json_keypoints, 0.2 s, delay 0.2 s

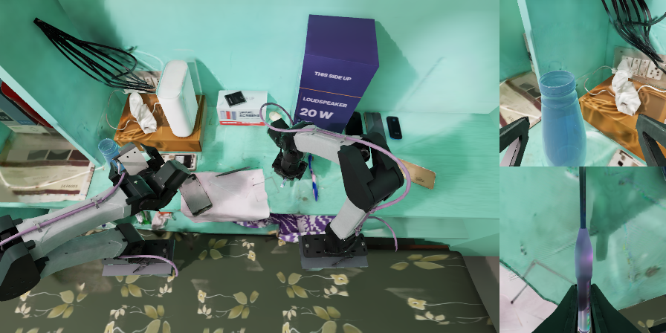R 234 -179 55, -4 -2 -100, -51 -86 4, 9. L 232 302 226, 77 63 -10, 63 -78 0, 89. Camera -156 -25 875, 47 -3 -88, -3 -100 1
{"right": {"points": [238.4, -176.6, 174.9, 240.9, -166.6, 54.5, 226.1, -191.7, 55.6]}, "left": {"points": [139.1, 226.6, 238.6, 266.1, 259.5, 226.7, 197.6, 344.0, 226.2]}}

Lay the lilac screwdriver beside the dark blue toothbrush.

{"right": {"points": [208.7, -216.3, 170.5, 209.0, -204.6, 50.5, 205.6, -228.8, 50.6]}, "left": {"points": [139.2, 226.5, 238.6, 266.4, 259.3, 227.0, 197.5, 344.1, 226.3]}}
